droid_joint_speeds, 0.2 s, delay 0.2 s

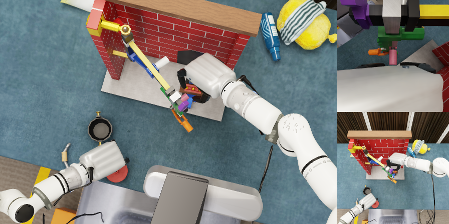R joints 75 -56 24 -82 27 -17 -82, 445 -15 279, -38 31 -87, 62 78 1, 28, tips -13 75 128, -11 126 134, -17 90 80, -35 89 75, -54 94 72. L joints -19 -75 -7 -114 84 38 60, 233 154 61, -19 -17 -97, 67 -74 0, 44, tips 20 63 131, 23 127 137, 24 86 78, 40 87 71, 58 93 65. Camera 195 -17 1360, 17 4 -98, 21 -98 0

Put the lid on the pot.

[0.00, 0.00, 0.00, 0.00, 0.00, 0.00, 0.00, 0.66, 0.000, 0.000, 0.000, 0.000, 0.000, 0.000, 0.000, 0.000, 0.000, 0.000, 0.000, 0.000, 0.000, 0.000, 0.000, 0.00, -0.09, 0.03, 0.15, 0.16, 0.00, -0.13, 0.60, 0.000, 0.000, 0.000, 0.000, 0.000, 0.000, 0.000, 0.000, 0.000, 0.000, 0.000, 0.000, 0.000, 0.000, 0.000]
